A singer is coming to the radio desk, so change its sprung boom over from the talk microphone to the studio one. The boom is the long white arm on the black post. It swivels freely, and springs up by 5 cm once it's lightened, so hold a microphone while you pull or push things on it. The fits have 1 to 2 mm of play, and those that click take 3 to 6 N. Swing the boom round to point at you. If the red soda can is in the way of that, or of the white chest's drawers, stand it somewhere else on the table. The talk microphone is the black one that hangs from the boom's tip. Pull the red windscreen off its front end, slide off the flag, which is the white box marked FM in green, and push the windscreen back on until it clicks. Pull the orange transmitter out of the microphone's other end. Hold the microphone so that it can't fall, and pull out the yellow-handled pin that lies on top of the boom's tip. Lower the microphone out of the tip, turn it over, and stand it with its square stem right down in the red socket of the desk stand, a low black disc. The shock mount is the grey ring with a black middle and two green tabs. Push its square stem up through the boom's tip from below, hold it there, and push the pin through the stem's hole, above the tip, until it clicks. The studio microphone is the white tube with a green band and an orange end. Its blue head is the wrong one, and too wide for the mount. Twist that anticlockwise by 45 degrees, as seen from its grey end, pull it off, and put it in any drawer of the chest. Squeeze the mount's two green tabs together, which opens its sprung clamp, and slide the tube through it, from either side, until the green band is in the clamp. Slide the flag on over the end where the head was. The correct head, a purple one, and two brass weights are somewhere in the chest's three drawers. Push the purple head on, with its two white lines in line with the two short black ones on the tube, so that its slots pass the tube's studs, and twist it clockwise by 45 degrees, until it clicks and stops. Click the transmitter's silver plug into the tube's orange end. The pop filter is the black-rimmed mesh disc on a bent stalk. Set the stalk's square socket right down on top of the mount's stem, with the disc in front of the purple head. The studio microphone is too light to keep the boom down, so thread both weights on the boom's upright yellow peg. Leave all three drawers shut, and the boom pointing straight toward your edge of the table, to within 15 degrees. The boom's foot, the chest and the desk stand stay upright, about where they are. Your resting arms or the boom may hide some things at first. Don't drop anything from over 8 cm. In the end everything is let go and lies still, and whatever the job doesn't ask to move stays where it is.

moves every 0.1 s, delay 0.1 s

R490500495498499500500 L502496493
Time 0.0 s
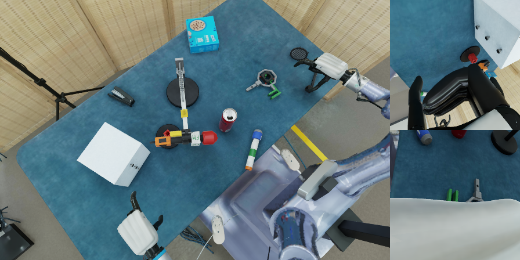C573 R610693363431570480442464573106e676614326 L463683241519571568434458562105e497610170

R480499490496499500500 L504491487
R460497482493498500491 L505490483
R447497476490498500491 L506490483
R439496472489497501492 L503494489
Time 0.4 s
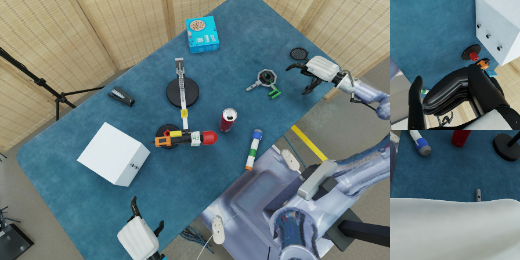C573 R596692356432568472440471575099e672614329 L465679236519571568434458562105e498608168

R439497472488497500500 L501498496
R439497471488497500493
R438497471488497501495
R439497470487497501500
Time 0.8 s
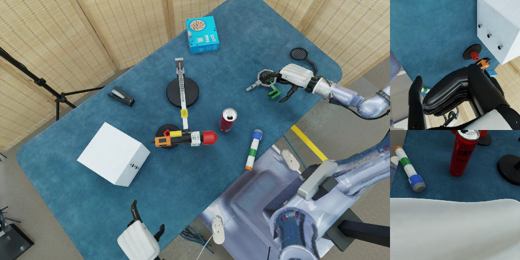C573 R571691345434563460437483576088e659617336 L465679235519571568434458562105e499606167

R438496470488496500500
R438497470488496500500
R439497469489497500500
R455498476492498500500
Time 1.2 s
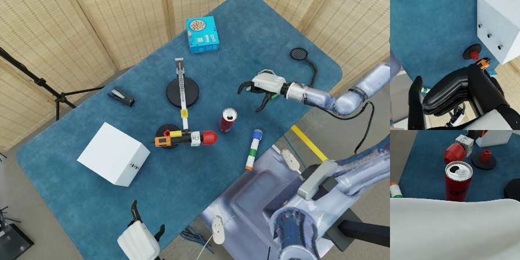C573 R547690333437556447434496575088e641620342 L465679235519571568434458562105e499606167

R468497483494498500500
R485500493497499500500
R495499496
R500501499
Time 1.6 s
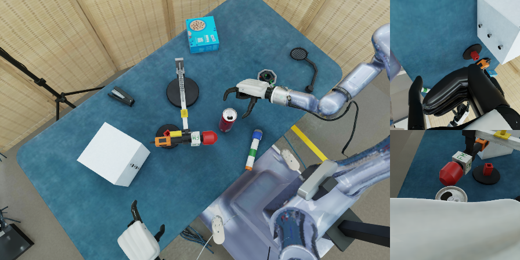C573 R538689329437553443432499574088e631622343 L465679235519571568434458562105e499606167

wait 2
R498504497
R495508494
R492511489
R491512487
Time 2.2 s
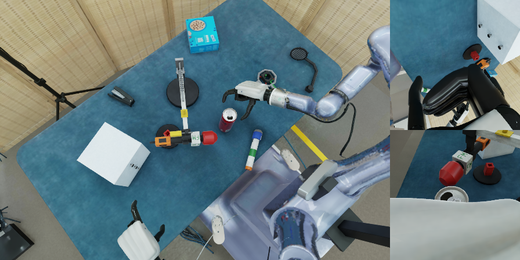C573 R537692327437553443433500574088e629624342 L465679235519571568434458562105e499606167

R493510489
R495507493
R497503496500500500460
R499501498500500500460
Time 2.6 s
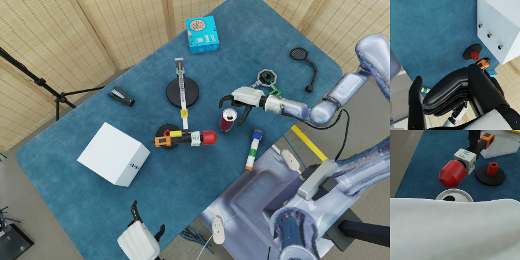C573 R535695323437553443433500574060e625629341 L465679235519571568434458562105e499606167

R500500500500500500460
R500500499500500500460
R500500499500500500460
R500500500500500500460
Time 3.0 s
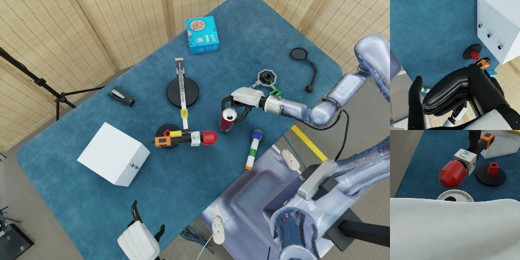C573 R535695323437553443433500574055e625629341 L465679235519571568434458562105e499606167

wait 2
R500495499
R500489499
R499484501
R499482502
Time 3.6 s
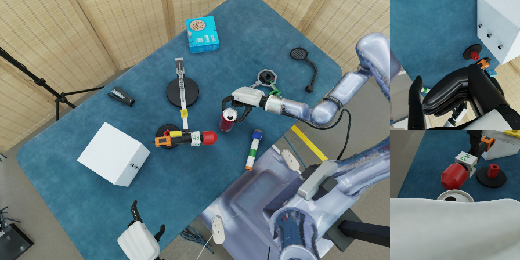C573 R535692323437552442433500574055e625627341 L465679235519571568434458562105e499606167

R499489501
R499496501
hold
hold
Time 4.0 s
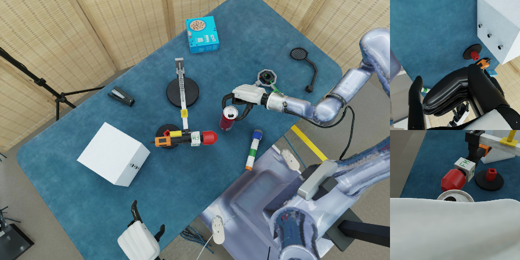C573 R534689323437552443433500574055e625623342 L465679235519571568434458562105e499606167

hold
R498498512500501500490
R495496524500502500490
R491495546501505500490
R487496560500507500490
R486498568500508500490
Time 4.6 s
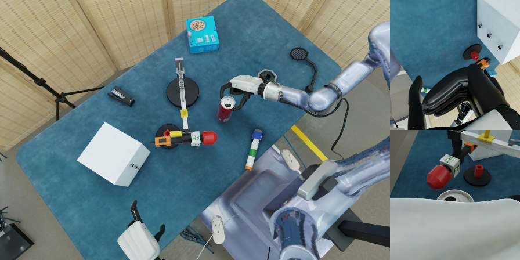C573 R531688341433553447438500578055e626619343 L465679235519571568434458562105e499606167

R486500565500507501490
R486499564500507501490
R485498564499507500490
R484500563499507501490
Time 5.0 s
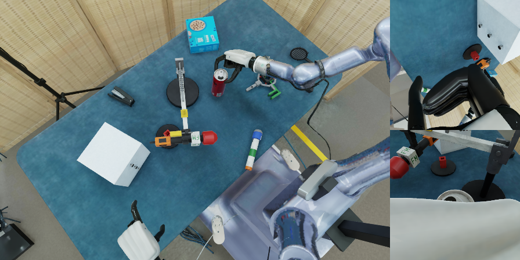C573 R525688369428553455447499585055e624616343 L465679235519571568434458562105e499606167

R485504561499506501490
R489515543499504500490
R491520528499503500490
R494520509
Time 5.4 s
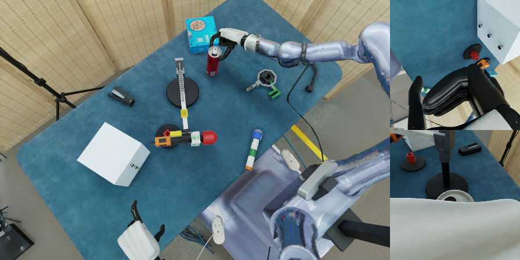C573 R521692391424552462455499589055e617620341 L465679235519571568434458562105e499606167

R497513500
R498507497
R500503499
hold
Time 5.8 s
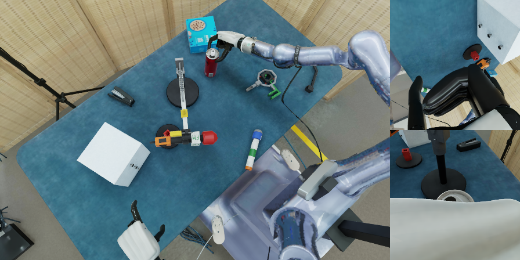C573 R520695391424552461454500589055e615624340 L465679235519571568434458562105e499607167

hold
R501501500500500501534 L500507500
R501500500500500501534 L500515500
R501501500500500500524 L500531500
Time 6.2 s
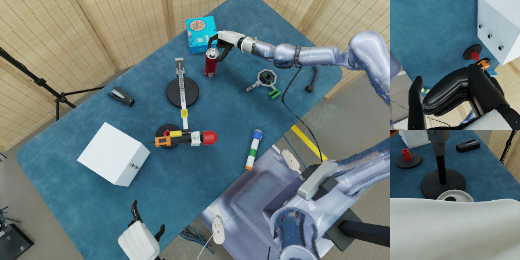C573 R520695391423551461454499589072e615625340 L465682235519571568434458562105e499611168

R500500500500500500506 L500543500
R502496501 L501537501
R505492502 L501525501
R507482500 L500512500
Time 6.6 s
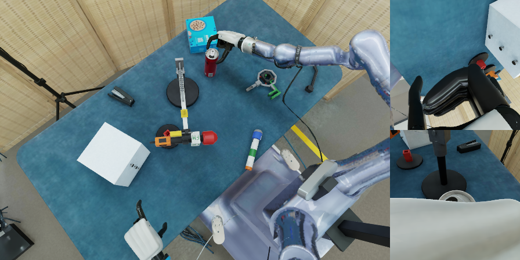C573 R521693391423551461454499589074e617622341 L465695235519571568434458562105e499621168

R508474497499500501500 L500504500
R497471477498499505489
R488472459497498508489
R480481444495496509483
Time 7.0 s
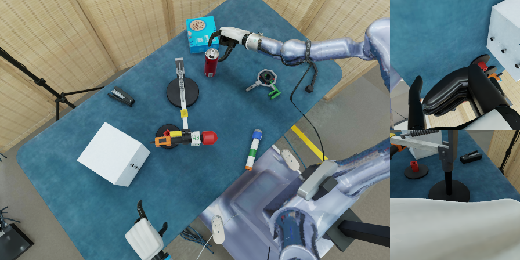C573 R519683380421544457452500588071e620617342 L465696235519571568434458562105e499624168

R479486445495497510487
R474492444494497510483
R470494443493496510488
R473488442494496510488
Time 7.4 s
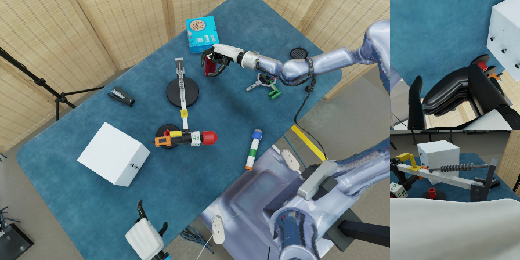C573 R509678357418528450448500585042e619621341 L465696235519571568434458562105e499624168

R478483439494496511492
R481485440493496511500
R483490440493496511500
R486496454494497509500
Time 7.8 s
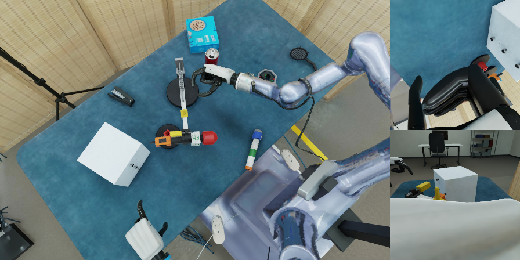C573 R501672332418510444443500582033e614629338 L465696235519571568434458562105e499624168

R487501469495498506500
R492502488498499503500
R497501495
hold
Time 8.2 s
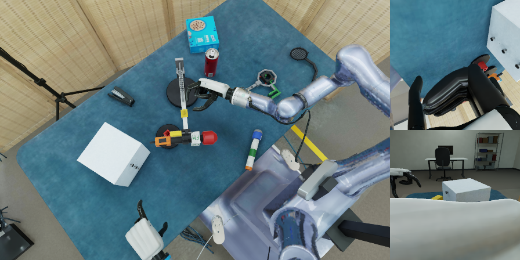C573 R497672324419503441441499581033e611635335 L465696235519571568434458562105e499624168

hold
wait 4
R497503498
R493505495
R488508490
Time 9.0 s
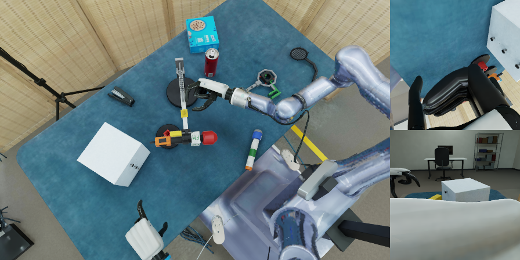C573 R496674324419503442442500581033e609636334 L465696235519571568434458562105e499624168

R485509488
R489507490
R492504492
R496501496500500500471
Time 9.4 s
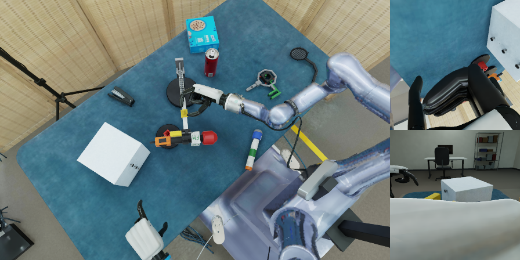C573 R492677321419503442442500581033e605638331 L465696235519571568434458562105e499624168

R498499497500500500471
hold
hold
hold
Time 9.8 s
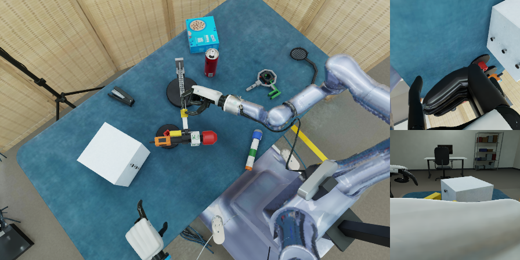C573 R491677320419503442442500581008e606637332 L465696235519571568434458562105e499624168

hold
R505497501499496500498
R510495502497492500498
R520492505495486499498
R527491508494482498498
R529490511494481497498
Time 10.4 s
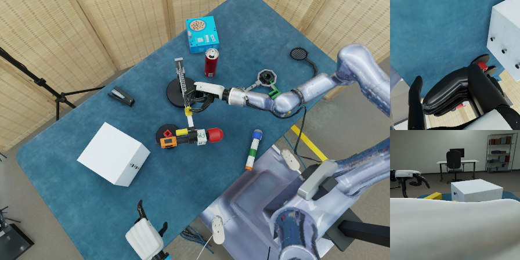C573 R498674322430499428428506570008e615633337 L465696235519571568434458562105e499624168

R528490513494480497498
R527490515494480497498
R527491517495480496498
R520493513496485497498
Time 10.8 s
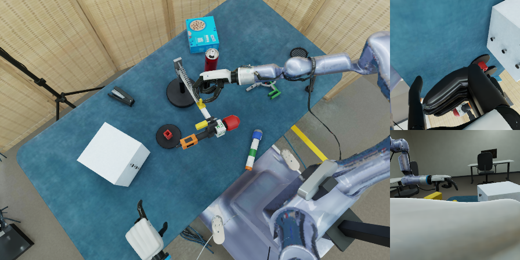C573 R509669328454495411412514545008e626630341 L465696235519571568434458562105e499624168

R513494509496490498498
R506497504497495499498
R502498500
hold
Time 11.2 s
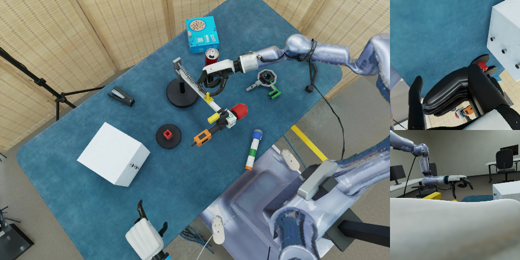C573 R512668331461494408409517537008e626631340 L465696235519571568434458562105e499624169

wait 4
L503499506502501496500
L506499511504502492500
L512497523507504484485
L518496532510506478485
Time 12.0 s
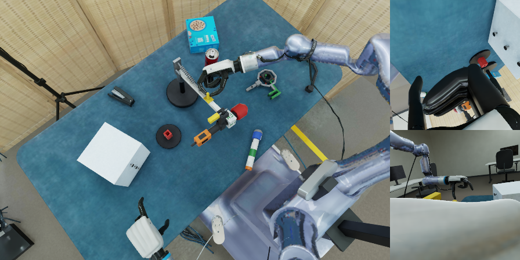C573 R512668331461494408409517537008e626631340 L468696240530562572430464561098e498623171

L520496536511507477485
L520497535510507476491
L520497535510507476487
L520497535511507477490
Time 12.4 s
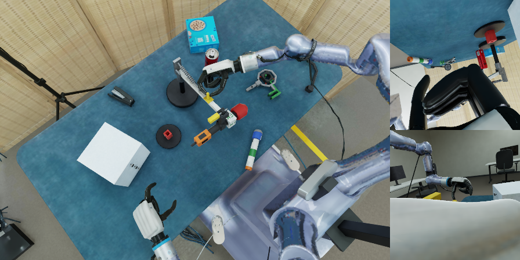C573 R512668331461493408409517537008e626631340 L476694254555533577425480563076e494624177

L521498536511507477486
L522498536511507476490
L522498536511508476490
L522498536511508477493
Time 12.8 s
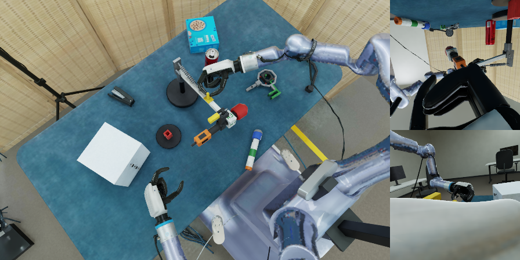C573 R512668331461493408409518537008e626631340 L485692269568496573426497568056e491630186

L522498537511507477500
L522498537511507477500
L522497536511507477500
L522497536511507478500
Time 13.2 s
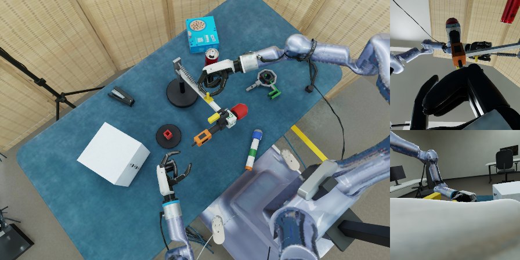C573 R512668331461493408409518537008e626631340 L493691284565459564434511575053e493641196

L517497527509505484500
L513498518506504490500
L505498509503502495500
L503499504
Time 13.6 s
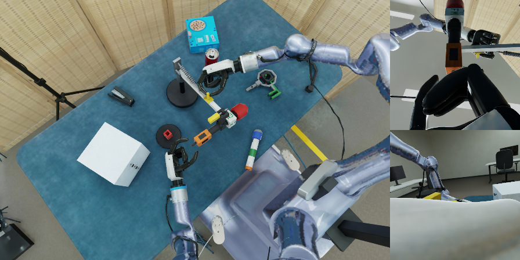C573 R512668331461493408409518537008e626631340 L498690292560442556441515579053e496648204

hold
hold
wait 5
L504499503500499501500
L508498506
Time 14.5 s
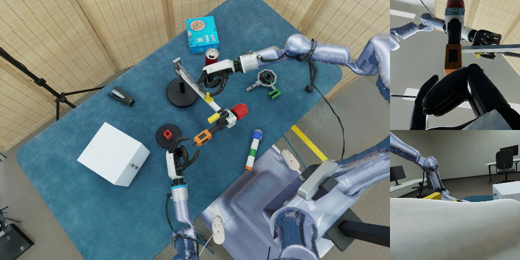C573 R512668331461493408409518537008e626631340 L499690293560443555440514579053e496648205

L512496509500499500500
L514496512
L512496509
L508498506
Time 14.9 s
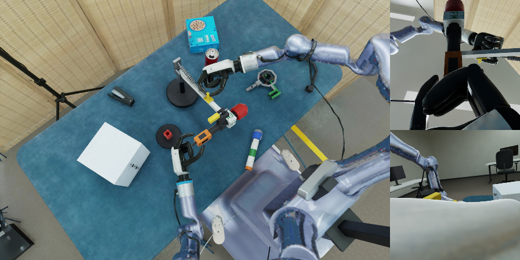C573 R512668331461493408409518537008e626631340 L504688297560443556440513579053e496648205

L503500503500499500460
L501500502500499500460
L500500500500500500477
L500500500500500500477
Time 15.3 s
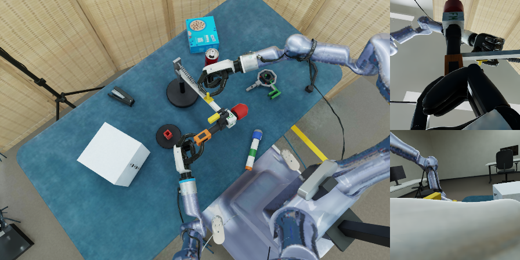C573 R512668331461493408409518537008e626631340 L505688297560443556439513578029e496648205

L500500500500500500477
hold
L498500498
L496500497
L490499493
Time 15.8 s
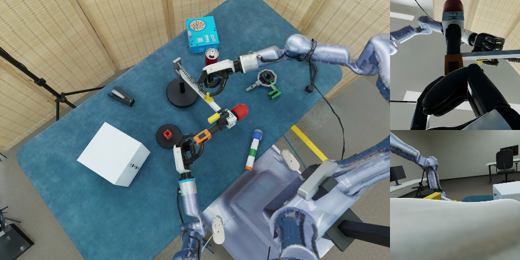C573 R512668331461493408409518537008e626631340 L505688297560442556440514579029e496648205

L484499489
L482499487
L485499488
L492500493
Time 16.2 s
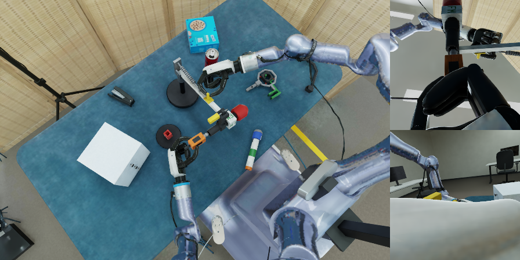C573 R512668330462493408409518537008e626631340 L499687293559442556439514578029e495647204

L497501497
hold
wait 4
L498500496499499495490
L496499492498499490490
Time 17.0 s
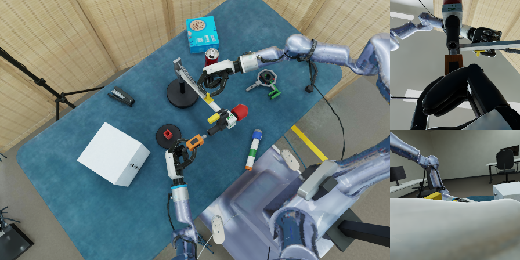C573 R512668330462493408409518537008e626631340 L498687292558441556439515578029e495646202

L495501487495498482490
L494502483494496475490
L499506485495495472490
L503508488497495472490
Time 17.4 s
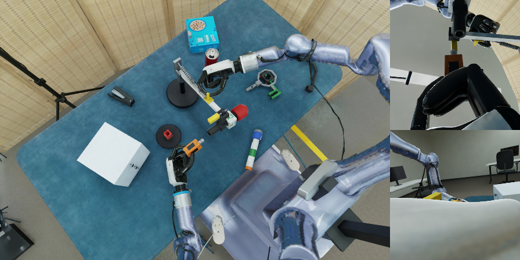C573 R512668330462493408409518537008e626631340 L496688286533429562445539574029e493643198

L510510492499496471490
L513511495499495472490
L517513498500495471490
L518513499502495471490
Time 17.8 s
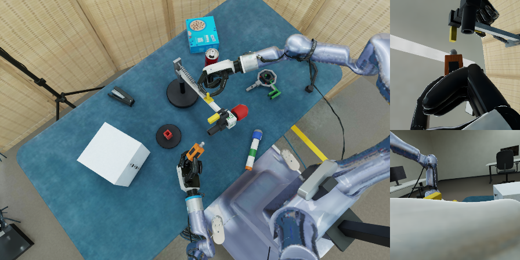C573 R512668330462493408409518537008e626631340 L500692283496423563462560570029e496646196

L518513500502495472490
L517513500502495471490
L514512498502495471490
L513511497502494472490
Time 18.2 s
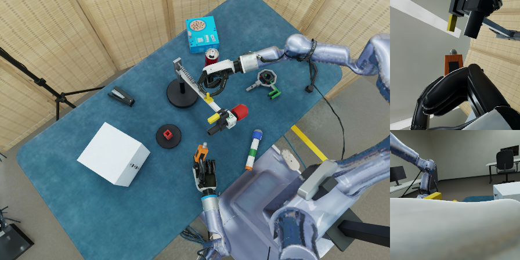C573 R512668330462493408409518537008e626631340 L507697283459430559484569571029e500651195

L510510497501494472490
L508510496501495471490
L506510497502495471490
L507511498502496472490
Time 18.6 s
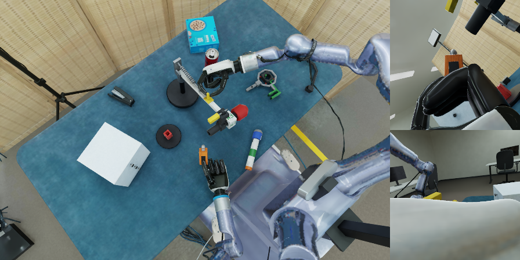C573 R512668330462493408409518537008e626631340 L509701281428454552508568572029e502653194

L509512500502496472490
L510513501503497472490
L512513503504498472490
L514513505504499473490
